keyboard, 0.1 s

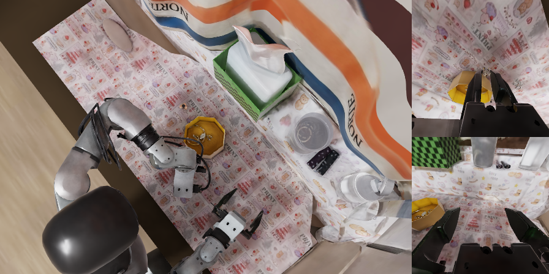R 110 950 3, 63 28 73, 76 0 -65, 82. L -50 1009 108, 0 100 1, -100 0 10, 16. Camera 1072, 0 98 19, 100 0 0

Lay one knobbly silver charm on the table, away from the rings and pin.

L> a1 f6 s3 q2 x4
